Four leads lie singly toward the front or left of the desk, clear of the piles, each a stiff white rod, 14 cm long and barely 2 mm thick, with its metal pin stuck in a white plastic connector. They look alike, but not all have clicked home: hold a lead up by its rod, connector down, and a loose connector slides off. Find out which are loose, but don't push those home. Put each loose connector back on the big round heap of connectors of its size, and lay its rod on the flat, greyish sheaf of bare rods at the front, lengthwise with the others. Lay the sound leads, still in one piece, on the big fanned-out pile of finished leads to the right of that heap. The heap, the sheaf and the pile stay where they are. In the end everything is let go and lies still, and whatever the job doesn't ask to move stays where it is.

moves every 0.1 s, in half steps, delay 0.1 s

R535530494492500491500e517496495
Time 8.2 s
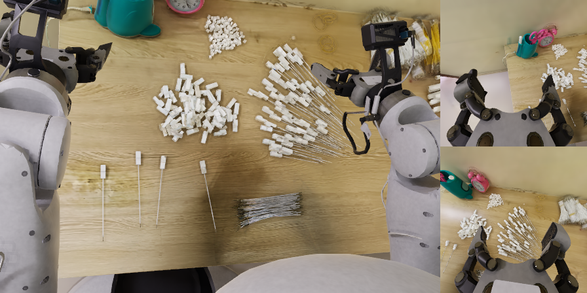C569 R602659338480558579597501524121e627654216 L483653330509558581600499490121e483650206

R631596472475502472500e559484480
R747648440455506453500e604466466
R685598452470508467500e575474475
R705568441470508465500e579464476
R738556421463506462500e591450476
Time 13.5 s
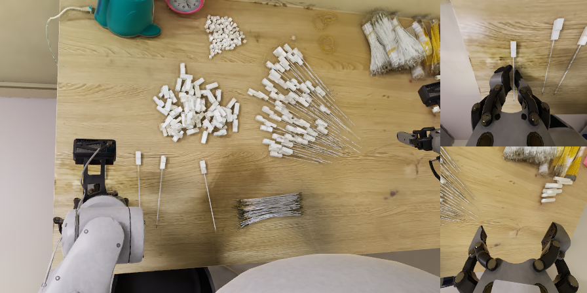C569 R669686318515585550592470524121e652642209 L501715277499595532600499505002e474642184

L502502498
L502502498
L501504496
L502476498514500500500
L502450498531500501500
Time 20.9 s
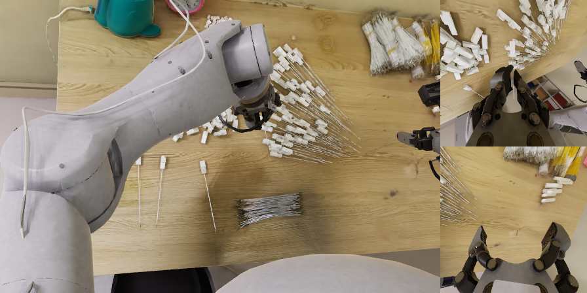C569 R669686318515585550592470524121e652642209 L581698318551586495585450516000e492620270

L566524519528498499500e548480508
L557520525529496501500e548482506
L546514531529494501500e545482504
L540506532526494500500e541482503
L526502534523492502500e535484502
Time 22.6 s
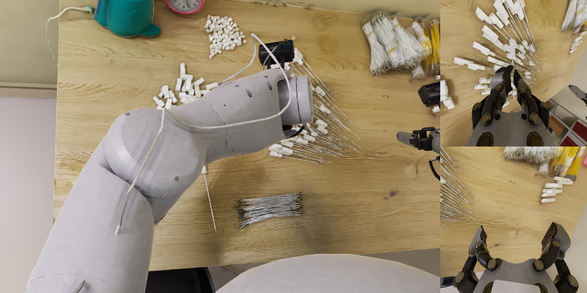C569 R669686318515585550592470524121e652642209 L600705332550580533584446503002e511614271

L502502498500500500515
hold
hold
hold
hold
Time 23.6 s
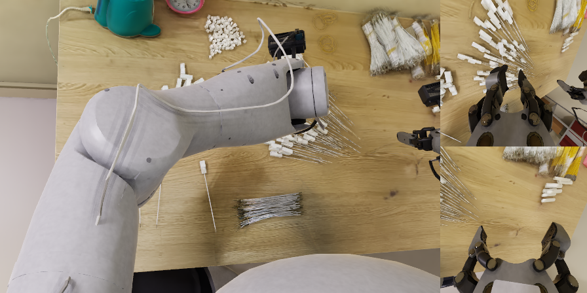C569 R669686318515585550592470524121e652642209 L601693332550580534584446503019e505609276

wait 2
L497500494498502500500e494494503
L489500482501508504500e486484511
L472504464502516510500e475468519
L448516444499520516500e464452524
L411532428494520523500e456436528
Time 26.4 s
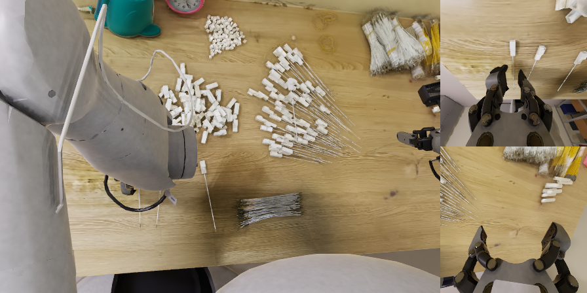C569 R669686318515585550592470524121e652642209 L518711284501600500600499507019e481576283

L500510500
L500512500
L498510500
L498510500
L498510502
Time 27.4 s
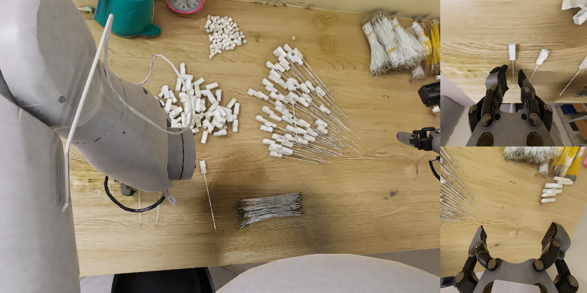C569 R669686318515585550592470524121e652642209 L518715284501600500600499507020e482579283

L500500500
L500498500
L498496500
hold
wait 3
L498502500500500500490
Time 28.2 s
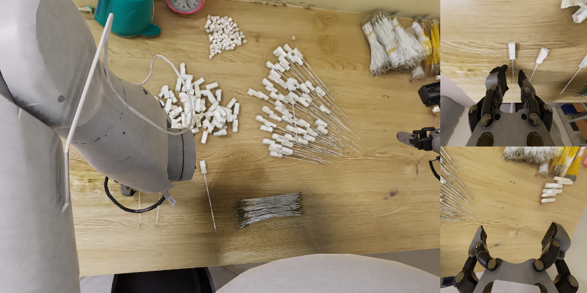C569 R669686318515585550592470524121e652642209 L518714284501600500600499507020e482579283

L500506500500500500490
L500504500500500500483
L500502500500500500488
hold
hold
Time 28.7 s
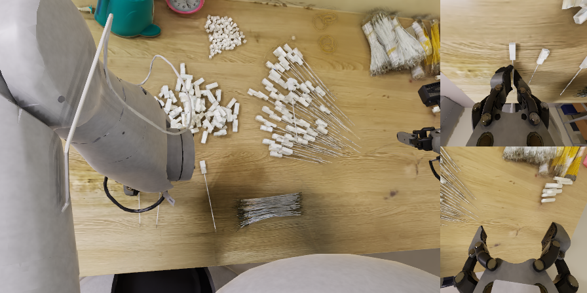C569 R669686318515585550592470524121e652642209 L518715284501600500600499507000e482579283

hold
hold
L500476500514500502500
L500450500531500503500
L505414493533500503500
L505392493531500501500
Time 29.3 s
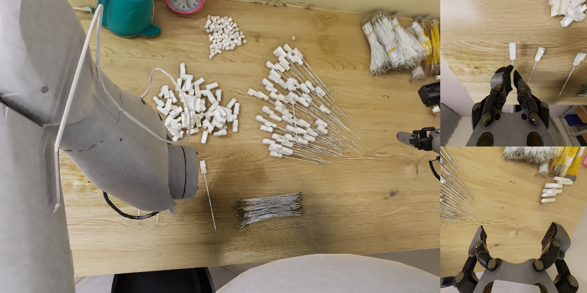C569 R669686318515585550592470524121e652642209 L517708285499599515600500507000e480576282

L506428497518502499500
L503476495
hold
hold
hold
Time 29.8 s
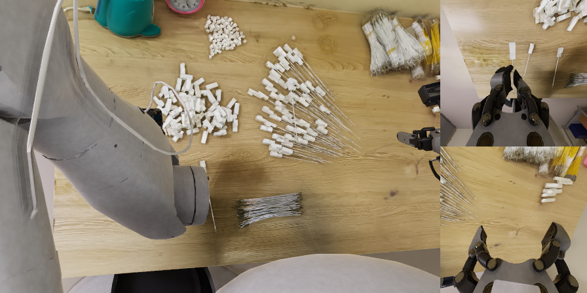C569 R669686318515585550592470524121e652642209 L518697285499597525600499507000e477569281

L514500510502496498500e502506502
L546502533507490491500e509520505
L587504560513480482500e515542508
L624504582515468471500e524562508
L644498595516456465500e530576507
L643490599514446463500e533586503
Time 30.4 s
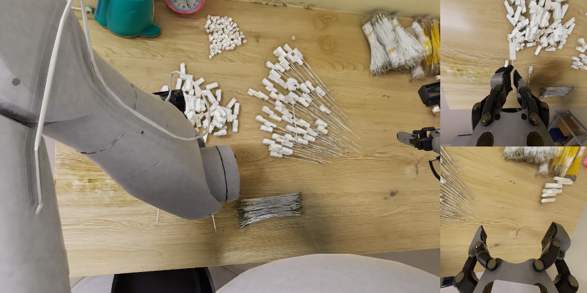C569 R669686318515585550592470524121e652642209 L537697299507593536595483525000e480578282

L630488594506436462500e534592496
L602492586498430466500e534590488
L569500571493426469500e534586484
L539512550485428474500e529578479
L517522528481438481500e525566480
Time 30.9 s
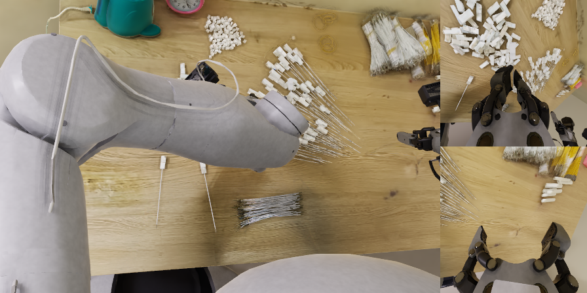C569 R669686318515585550592470524121e652642209 L561695321508590543556460573000e488598281

L506524513482452487500e521550482
L503518504489472494500e514530487
L504508499495488497500e507514495
L504504497
hold
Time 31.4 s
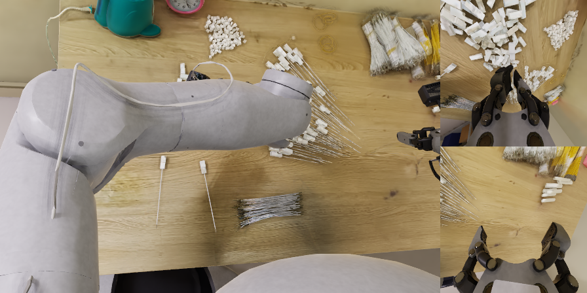C569 R669686318515585550592470524121e652642209 L563699324504593536529465589000e491608277

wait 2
L502502500495500483500
L502502500490500467500
L490502504490498463500
L494502501489500461500
L492500499490500463500
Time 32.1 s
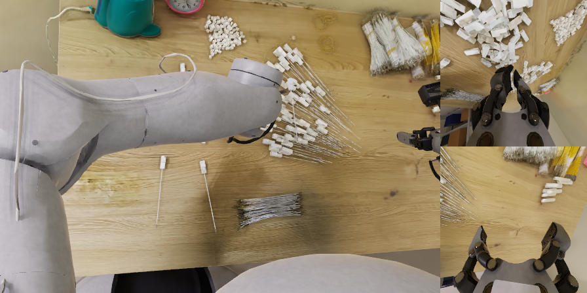C569 R669686318515585550592470524121e652642209 L564699323526592530521465591000e481609276

L490496500488498464500
L490492500488500464500
L488488502490500463500
L486482502490498463500
L483478505488498464500
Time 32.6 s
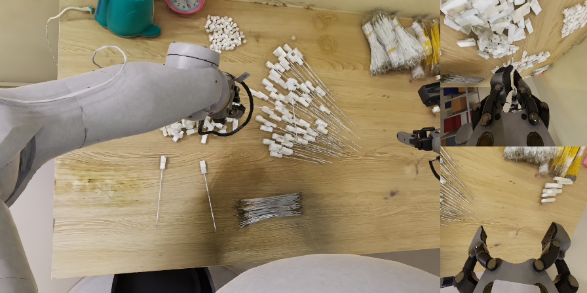C569 R669686318515585550592470524121e652642209 L564696323557580521509469595000e468610271

L487454504492500479500
L490432504
L504444501
L504478501
hold
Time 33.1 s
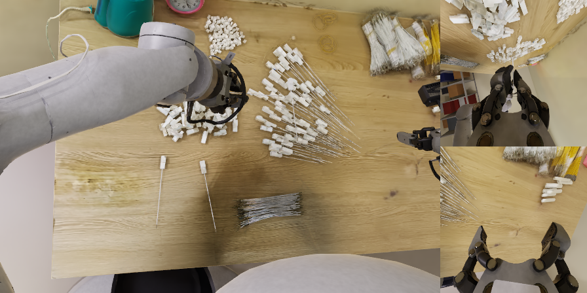C569 R669686318515585550592470524121e652642209 L563685324567572518505472596000e461608270

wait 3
L506502497500498502500e502502502
L521512494499494504500e517504507
L544522486495490507500e537508514
L563532475492488512500e556512521
L571540462491486518500e571512522
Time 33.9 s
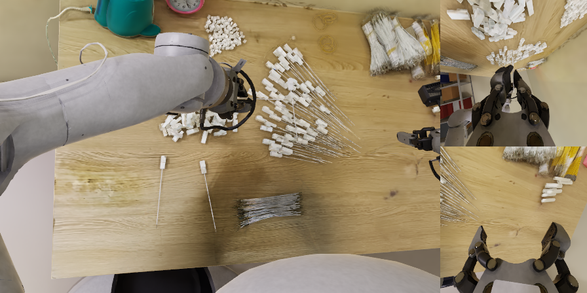C569 R669686318515585550592470524121e652642209 L567689322562576520500474597000e466609271

L573546443488484522500e585512520
L570548423484484527500e594510516
L561546406481484532500e599508511
L549540392480484536500e603504507
L537532382480486538500e599502499
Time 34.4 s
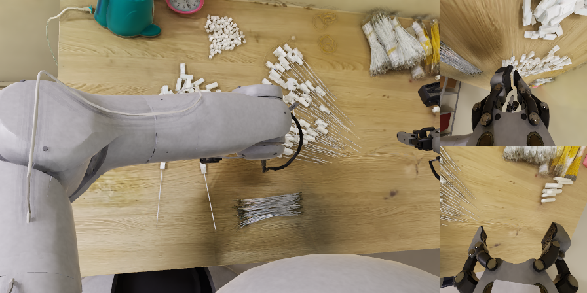C569 R669686318515585550592470524121e652642209 L582701304537592516488487599000e487612275

L522520379482488538500e592498494
L511510385484490535500e582496490
L503502400485494531500e569496488
L500498427490496524500e553496489
L499498458494496515500e531496493
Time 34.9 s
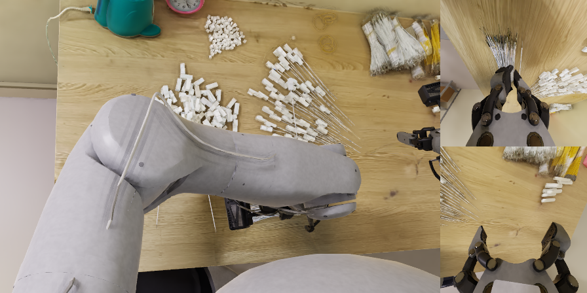C569 R669686318515585550592470524121e652642209 L584705275505600503481498598000e507611274

L501498484e514498498
hold
hold
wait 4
L498526502
L496550503
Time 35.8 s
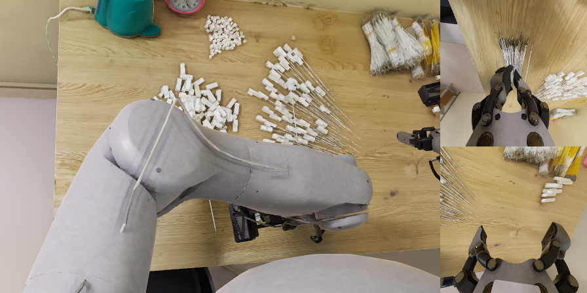C569 R669686318515585550592470524121e652642209 L584705271500600501479499598000e511611273

L496538499
L499512496500500500520e493528485
L504500497500502498520e490522490
L503502493498500498515
hold
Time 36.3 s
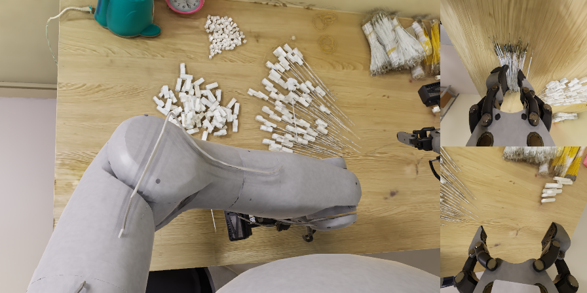C569 R669686318515585550592470524121e652642209 L584711272500600502480498598018e511616270

hold
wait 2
L500452500
L500404500
L505428505
L503476506
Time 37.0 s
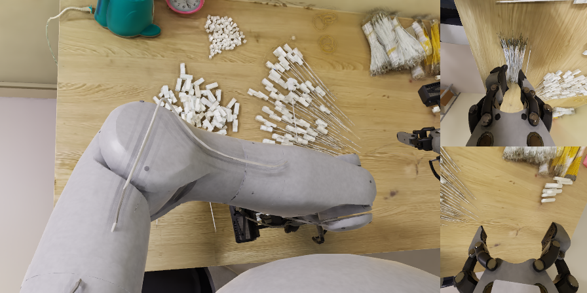C569 R669686318515585550592470524121e652642209 L584700271500600501480499598019e509613273

hold
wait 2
L504516522500500500493
L510528537500502500493
L511532539500502500495
L509526527
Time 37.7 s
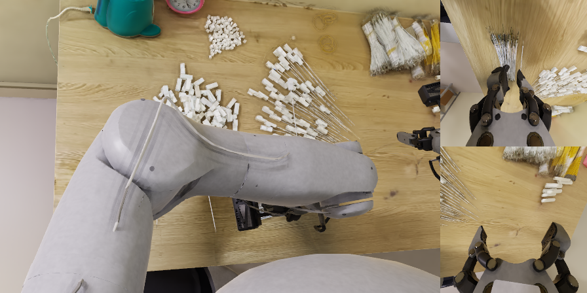C569 R669686318515585550592470524121e652642209 L585702276500600502481499598013e510612273

L505524519e511520484
L504522513e509522484
L507518507
L507512507
L505512505
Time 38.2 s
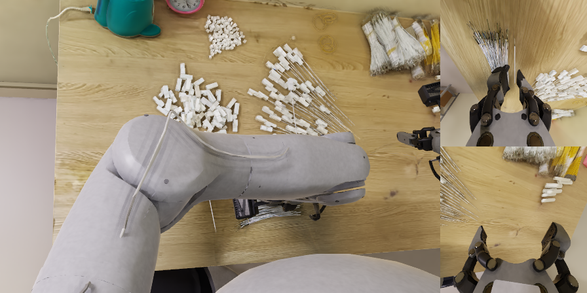C569 R669686318515585550592470524121e652642209 L586707281500600502481498598013e513615270

L503512506
L503512506
L503514506
L503510504
L502504500
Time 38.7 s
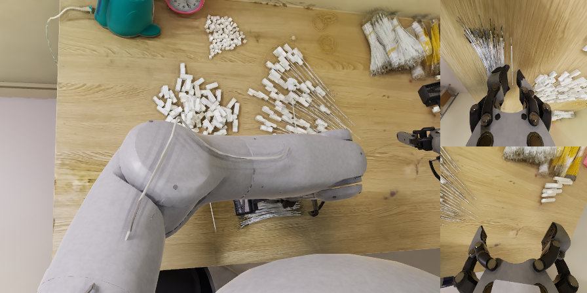C569 R669686318515585550592470524121e652642209 L587710283500600501481499598013e515616269

hold
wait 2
L502506500
L500512500
L498514500
L500514498
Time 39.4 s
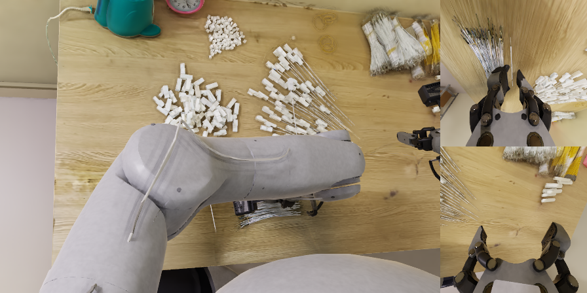C569 R669686318515585550592470524121e652642209 L587712283500600502481499598013e515616268

L500512498
L500510500
L500510500
L502508500e502512489
L500508498e502512489
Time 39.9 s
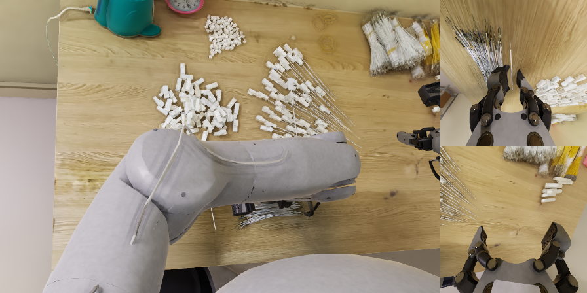C569 R669686318515585550592470524121e652642209 L587714283500600502481498598013e516618267

L502508498
L500500500
L500500500
L498500500
hold
L500502498
L499506496
L500504498500500500488
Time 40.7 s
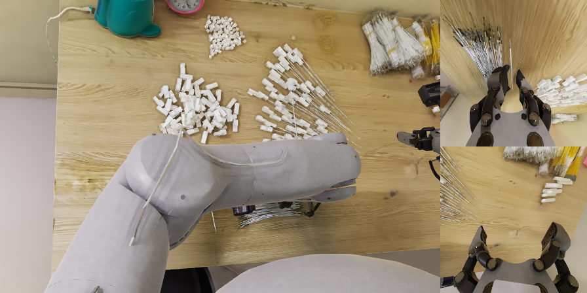C569 R669686318515585550592470524121e652642209 L587715283500600502481498598012e517619266

L500504498500500500488
L498504500
hold
L496502501
L496502501
L497478496
L497454492
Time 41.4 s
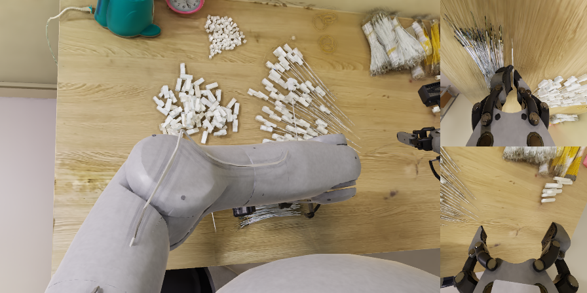C569 R669686318515585550592470524121e652642209 L587714282500600502481498598000e516619266

L503460481
L504480475
L502492473500498500500
L500496478
L501496482
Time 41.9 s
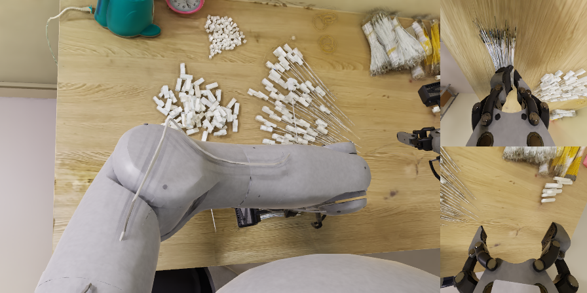C569 R669686318515585550592470524121e652642209 L587708277500600502480498598000e513618268

L499496484
L500496486
L500496486498498500500
L500496486
L500498488
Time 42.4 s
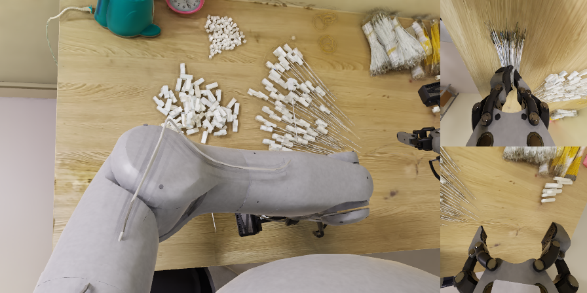C569 R669686318515585550592470524121e652642209 L587708274500600502479498598000e513618268

L501498494
hold
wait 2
L498510498
L499522496
L500518498500500500520
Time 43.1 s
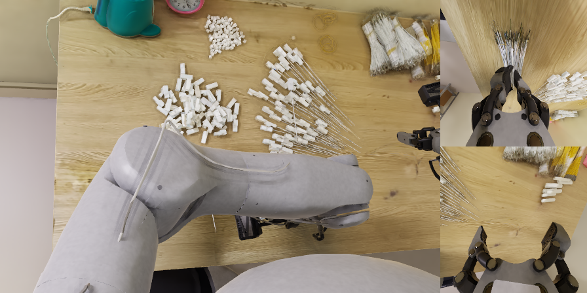C569 R669686318515585550592470524121e652642209 L587709272500600501479499598000e513619268

L502506498500500500520
L502500500500502500515
hold
hold
hold
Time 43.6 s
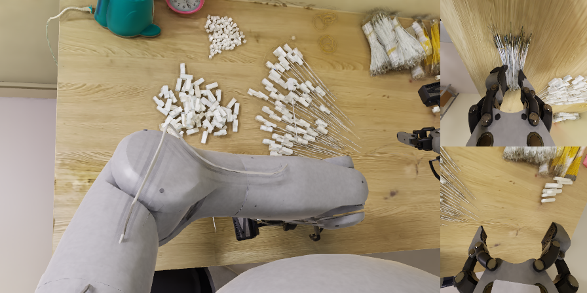C569 R669686318515585550592470524121e652642209 L587711272500600501479499598019e513619267

hold
L502452500
L502404500
L507426505
L503476506e496482513
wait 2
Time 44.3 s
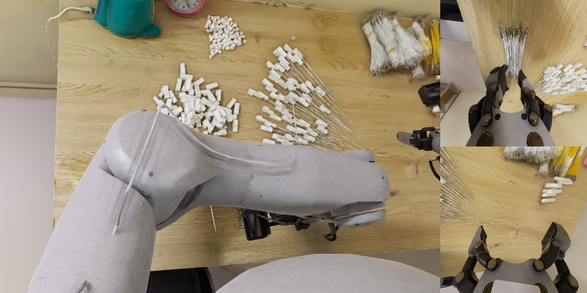C569 R669686318515585550592470524121e652642209 L588699272500600501480499598019e511614271

hold
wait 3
L499500508504502499500e496498503
L498502527513512496500e493492507
L497506551525528494500e486484513
L495506568535542494500e481476517
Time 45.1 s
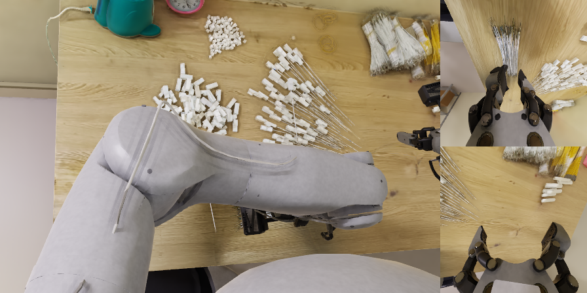C569 R669686318515585550592470524121e652642209 L588699276503600508486492599019e510613272

L494504574541554493500e477468522
L491502568544566495500e472462525
L481504554541576501500e468456526
L469510532536582508500e466450526
L447518511529584515500e464446524
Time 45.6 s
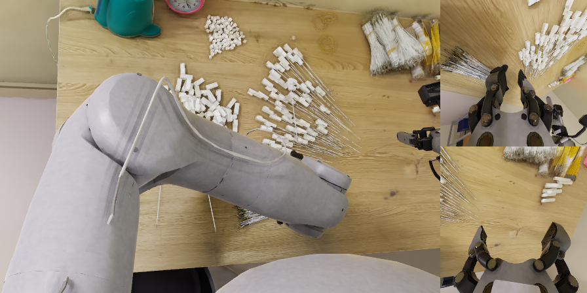C569 R669686318515585550592470524121e652642209 L586700293525589537547455576019e502602278

L421526491518586523500e461442521
L393534480510582533500e461440519
L366536474506574537500e464440514
L351534471501564540500e465442510
L343526474495552543500e469448507
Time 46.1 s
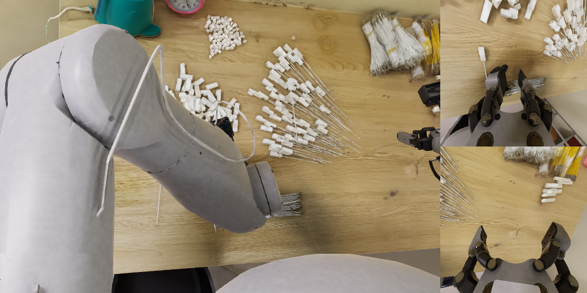C569 R669686318515585550592470524121e652642209 L563707288525593526592468524019e494590283

L351516481495542539500e472452505
L368508486496532533500e476460502
L397502489496522525500e482472501
L438500494496512515500e490482500
L476500500499504506500e498494500
